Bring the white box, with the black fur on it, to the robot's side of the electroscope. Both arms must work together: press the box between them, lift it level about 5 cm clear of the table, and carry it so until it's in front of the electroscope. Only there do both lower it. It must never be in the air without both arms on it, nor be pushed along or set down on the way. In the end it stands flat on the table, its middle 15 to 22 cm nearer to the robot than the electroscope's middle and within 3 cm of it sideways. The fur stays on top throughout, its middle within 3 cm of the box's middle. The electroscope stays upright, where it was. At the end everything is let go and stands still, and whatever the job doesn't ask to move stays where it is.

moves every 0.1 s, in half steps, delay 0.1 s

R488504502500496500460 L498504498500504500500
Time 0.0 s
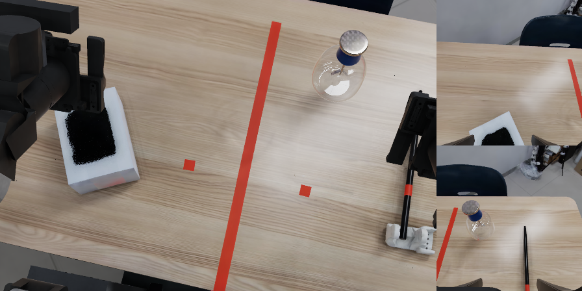C572 R574671307516565574598500479073 L450672331515567573598497482074

R476506505498490500460 L495506497500506500500
R449516511498478500460 L488514492498516500500
R425524513496468501461 L481522488498522500500
R433526512496470501483 L485526487496522501500
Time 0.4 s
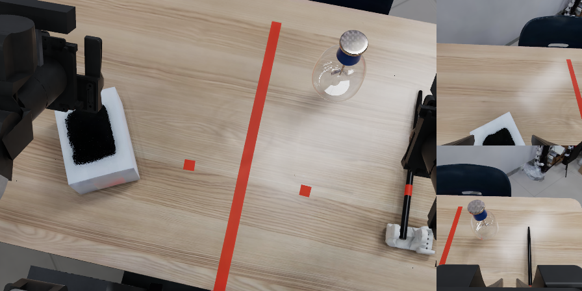C572 R570671308512564576599500484009 L448672331517566573598497480074

R429538511492468502500 L490534482494528501500
R427546511490466500500 L492536479494532501500
R425550512488466500500 L492538479494532501500
R419556513488462500500 L489538476494532501500
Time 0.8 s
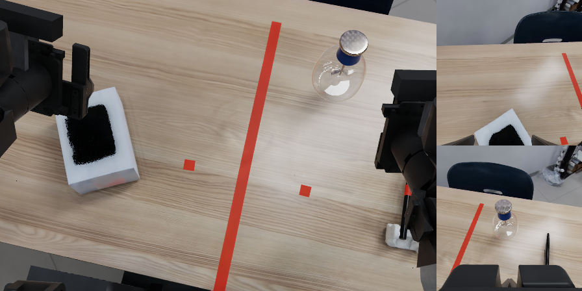C572 R558672311500564577600500500000 L445674330524566571595497470074

R418558511486462501500 L491538475494534501500
R424554510488466500500 L493538475494532501500
R418552511488464500500 L492542471492534502500
R417552511490462500500 L494544469490536502500
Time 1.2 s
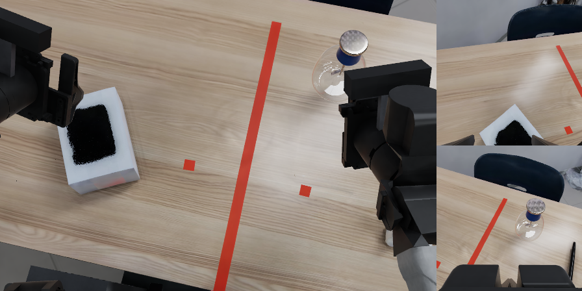C572 R546676313486566574598501518000 L442676329532565569591498459074

R424550510490464500500 L494546469488532500500
R421548512490462500500 L493550467486532501500
R419546513490462500500 L493556467484534499500
R421540512492464500500 L493556467484532499500
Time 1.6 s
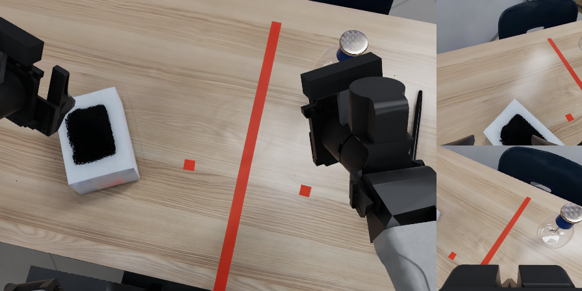C572 R534681314473569567594502535000 L439677327540565565585500447074

R417534515494462501500 L493554467485534499500
R414528518496460503500 L493550467487534499500
R422524518498464502500 L495546468487532497500
R416528517496462501500 L495544468487532497500
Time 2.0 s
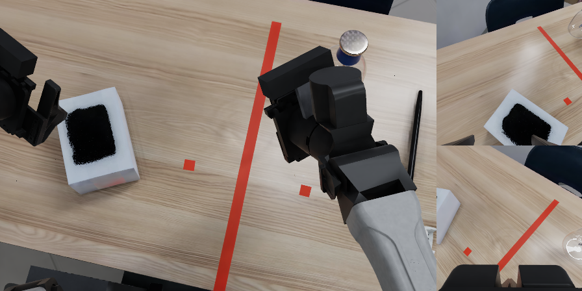C572 R522686316461571559586504551000 L435682325547567557578499437074

R413532514496460501500 L495542468489534498500
R421530514496462501500 L494534473491532498500
R418534511494462501500 L492530473493532497500
R417534511494460501500 L493530475495532497500
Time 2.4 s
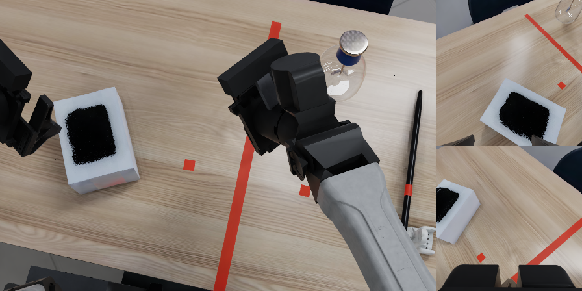C572 R510689319451571550575505566000 L433687322554569548569497427074

R422532510494464501500 L493528475495530497500
R417536505492460500500 L495530475495530497500
R417540503490460500500 L493530475495532497500
R425540501489462498500 L495528476495530497500
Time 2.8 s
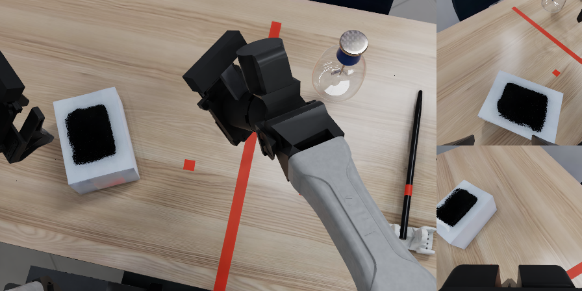C572 R497692322442570541562506578000 L430691320559570541559497419074

R423546495487460499500 L493530477495530497500
R423550492487458497500 L495532475495530497500
R429548490487462497500 L495530476495528497500
R430550488487462497500 L495530476495528497500
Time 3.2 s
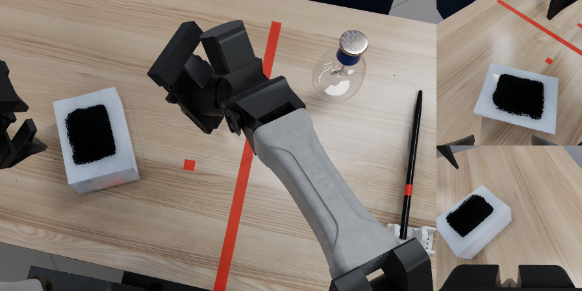C572 R485695326435570529547507588000 L428695318563570532548497412074

R438548484485464497500 L496528478495526497500
R442546487487468497500 L494526481495524497500
R452544485487472495500 L496524480495520497500
R463544479485476495500 L496522482495518497500
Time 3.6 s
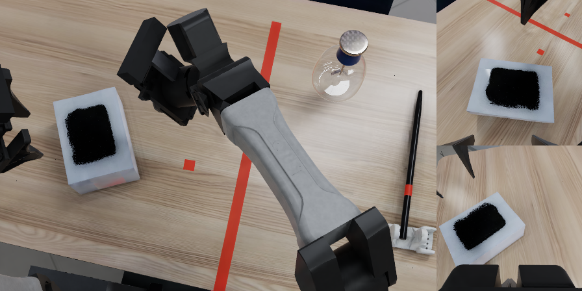C572 R474698328431570518533508594000 L426698316567570524537497407074

R471542479485478495500 L496520482495516497500
R477540478487482495500 L497518484493512497500
R481540479487484495500 L497518484494510499500
R483540479487486495500 L497516486494510499500
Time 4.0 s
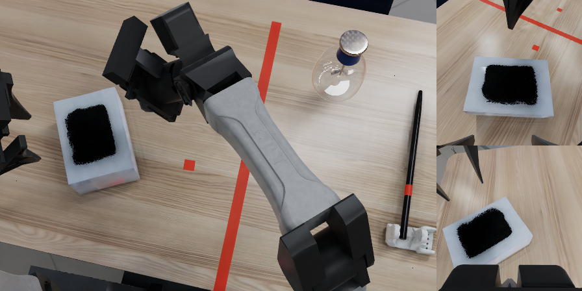C572 R469699328430570511525509597000 L425700315569569521531498405074

R482540481487486495500 L497516486494508499500
R482540481487486495500 L497518484492508500500
R484540481487488495500 L497516484492506500500
R491538477487490495500 L499514486491506498500
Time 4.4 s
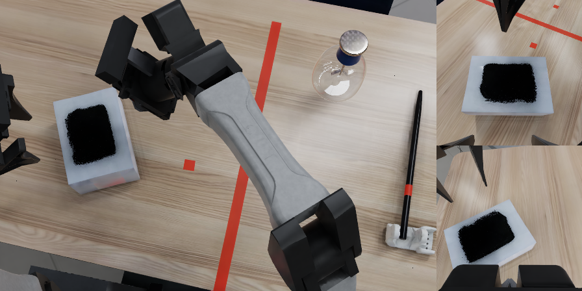C572 R466700329429570507520510598000 L425701315569570519528499404074

R495536476489492494500 L499512486491504498500
R498534480489494494500 L500512488491502498500
R498532482491496496500 L500510488491502498500
R497532484491496496500 L500510488491502498500
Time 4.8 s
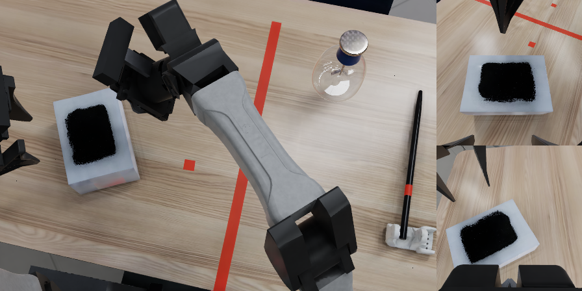C572 R466700328429571505518511598000 L425702315570570518526498404074

R497534484489496496500 L500508490494500499500
R499534484491496496500 L498504492
R501528485491498496500 L499502496
R502514491495498497500 L501502496
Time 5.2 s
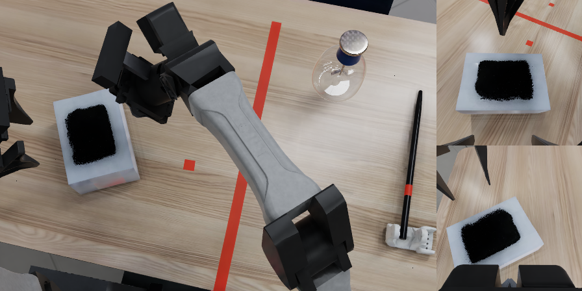C572 R465703327430571503517513598000 L425703314570570516526496404074

R501504496
hold
hold
hold
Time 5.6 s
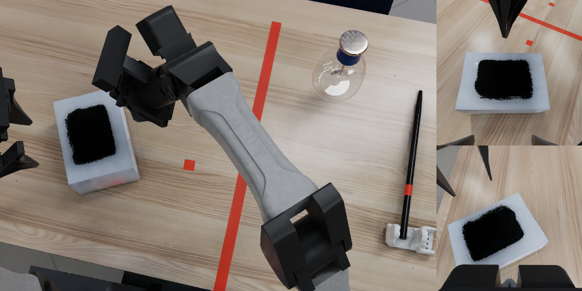C572 R466704325431572501516515598000 L424703314570570516526496404074

hold
hold
hold
hold
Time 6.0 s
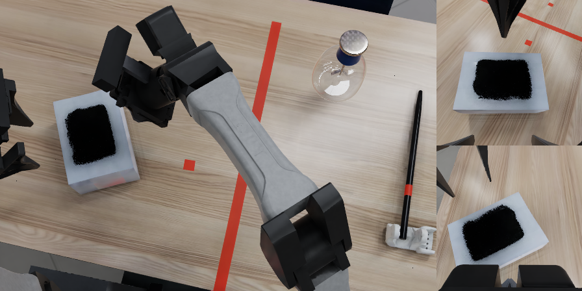C572 R466705325431572501516515598000 L425703313570570515526495404074

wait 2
R500496502
R511504512505502503500 L513520503500502498500
R523510522507504505500 L527544503
R522540520505504503500 L532564506499502496500
R518556517 L535570513501502496500
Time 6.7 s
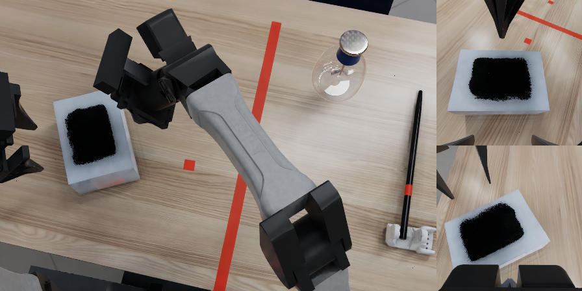C572 R466708325431573500516516597000 L427707312570570514525493403074

R512534520507502505500 L521548522505500497500
R490526512509502502500 L522538526507498494500
R470524504508500500500 L528534527505498495500
R460512506509502502500 L535520523505498495500
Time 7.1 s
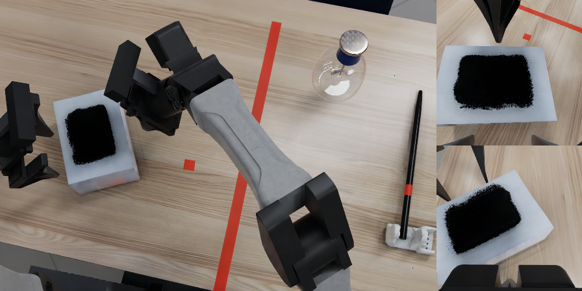C572 R467716326432573500516516597000 L430714312570570514524494403074

R458506507508504500500 L539500522507498496500
R448496494505500505500 L544486524508498490500
R439480490504496511500 L552476522509498484500
R438472488504494518500 L553476518508500478500
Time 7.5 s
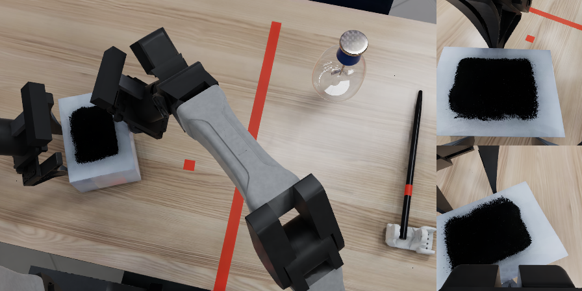C572 R462718325431573500515513598000 L434716314570570515524497403074

R430466478503490522500 L556474513506502472500
R435462471500490520500 L552460514506504472500
R438458468498490519500 L551448518508504472500
R440442467498490519500 L550432516509504474500
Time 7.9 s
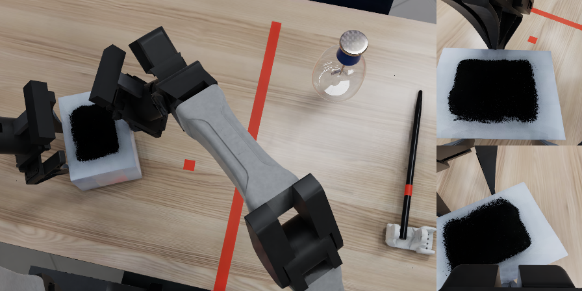C572 R462718326432573501516513598000 L435716315569571516525497403074

R441426469497490517500 L549416518509504474500
R441408469500488518500 L548400517509504474500
R442402467499488516500 L550392512509504474500
R445412462495488517500 L553402507507504474500
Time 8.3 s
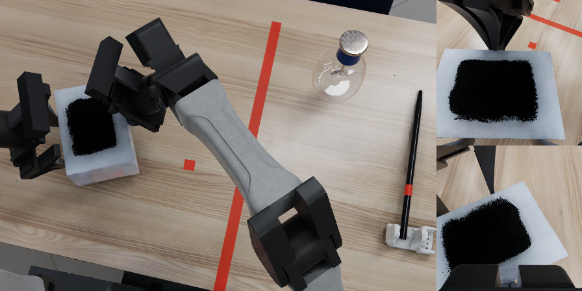C572 R461711327432573503517512598000 L434709316569571516525498403074

R446424458493488518500 L554414503505504473500
R453452459493488514500 L547446500501502475500
R459472461492490512500 L541468500499502476500
R462482465492490512500 L537482501499502478500
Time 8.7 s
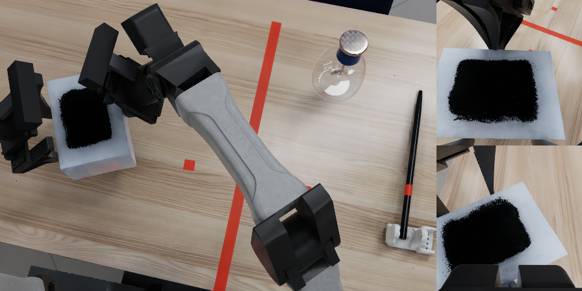C572 R461704327432573504517511598000 L434702316569571517525499403074

R465486468494492511500 L531486504500502480500
R466486472494492511500 L527490505500502482500
R470490475496492509500 L523494503499502484500
R473490477496494509500 L521500504497500484500
R475492479496494509500 L517502503497500486500
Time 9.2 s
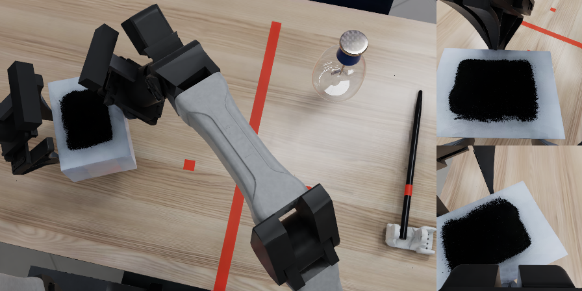C572 R462704327432573503517512598000 L435702315569571516526497403074

R475492479496494509500 L519502504497500486500
R475490479496494509500 L519502504499502486500
R476488481496494509500 L519500504499502486500
R474488481496494509500 L520500506499502486500
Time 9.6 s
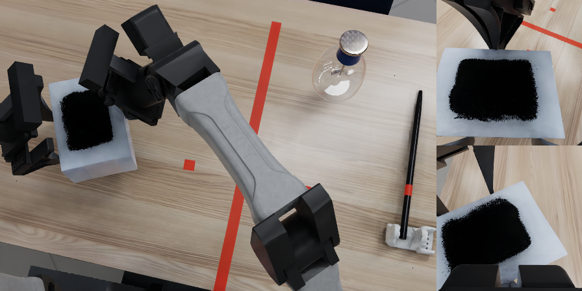C572 R462704326432574502517513598000 L434703315569571516526497403074

R474488481496494509500 L520498506499502486500
R474488481498494509500 L520498506499502486500
R474486483498494509500 L518496507501502487500
R476486483498494509500 L518490507502500489500
R476486484498494509500 L518488507504500489500
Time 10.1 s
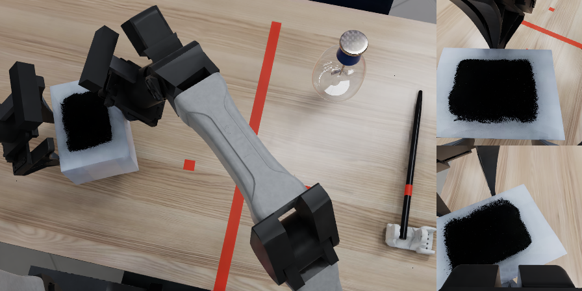C572 R462705326433574502517513598000 L435704315570570514525494403074

R476486484498494509500 L516488507504500489500
R476486484498494509500 L515488505504500489500
R479486486498496509500 L516488507504500491500
R479486486500496508500 L514488507504500491500
R479486486500494508500 L514490507505500493500
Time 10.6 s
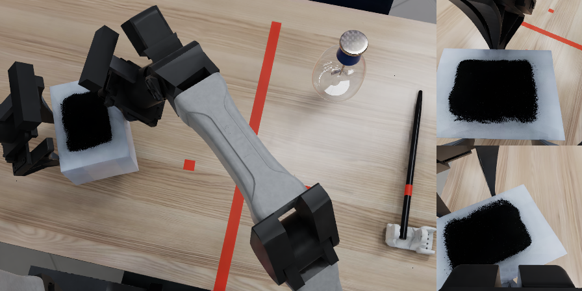C572 R462705326432574502517514598000 L435704315570570514525494403074

R479486488500494508500 L514490507505500493500
R479484488500494508500 L514490507505500493500
R479484488500494508500 L514490507505500493500
R479484488500494508500 L514490507505500493500
R479484488500494508500 L514490507505500493500
R479484488500494508500 L514490507505500493500
R469458488508490519500 L538474508509500486500
R459430488516486527500 L561460510514502479500
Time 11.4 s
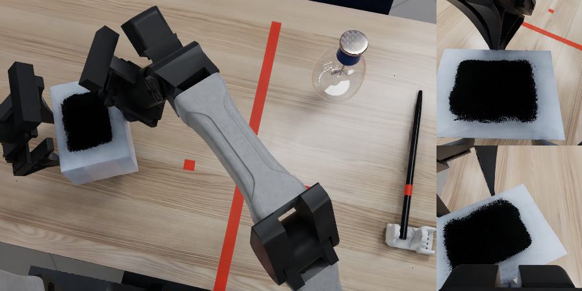C572 R462705326432574502517514598000 L435704315570570514525494403074

R484428483519486531500 L579462506517502482500
R506420478521484534500 L595462503519502484500
R525422470521486534500 L608464500520504486500
R529426472521486534500 L609466504520504486500
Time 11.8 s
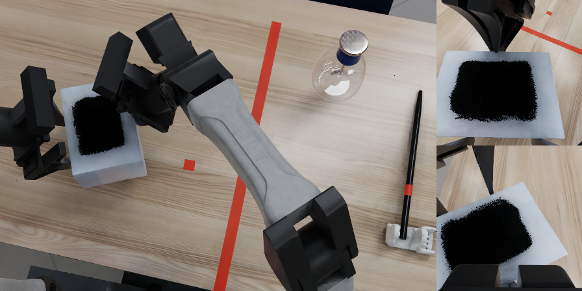C572 R468705323432573503518513597000 L441703313570570515525496403074

R529432474523486532500 L606472509520504488500
R529436474520488528500 L604474511518506488500
R531438473518490527500 L603476513518508486500
R533442473516492527500 L603474515516510489500
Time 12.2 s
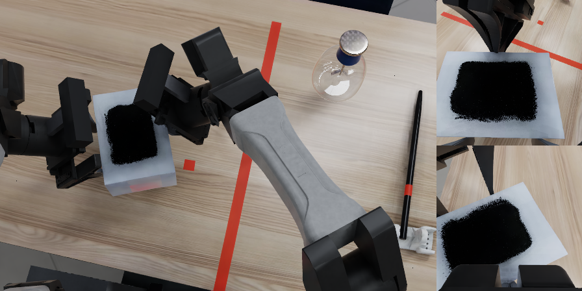C572 R482704319431572507522511597000 L454702309571569514521498402074

R508442480516488527500 L580476520518508488500
R509442482516490527500 L580480522516510490500
R515444483518492527500 L585484525516512490500
R533446473516496527500 L603488524514518491500
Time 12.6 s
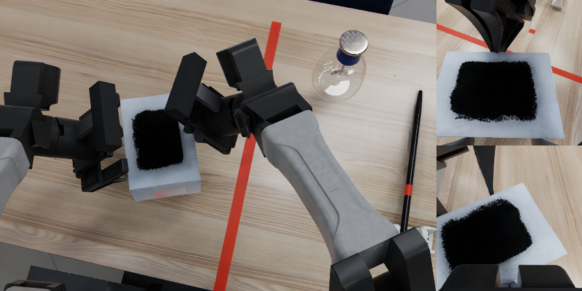C572 R492704316431572511527511596000 L464702307572569510517496402074

R541444473515498525500 L614482527518520488500
R541444479517500525500 L616476537522520487500
R540444484520500527500 L618464545526520486500
R513442495520496527500 L592458550528516486500
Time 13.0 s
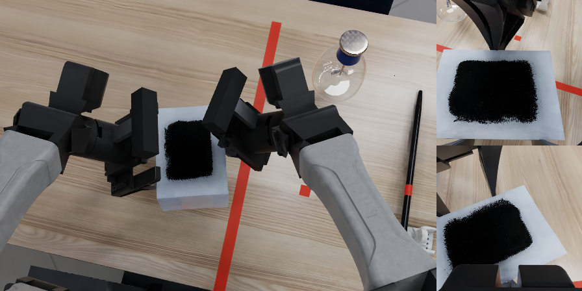C572 R506705310433573516535512593000 L477704304572569499506492401074

R516444497522498526500 L597454553530516486500
R522450496519500525500 L604456550532518485500
R541456483517504523500 L625460543529524484500
R549458482515504523500 L636460543529526482500
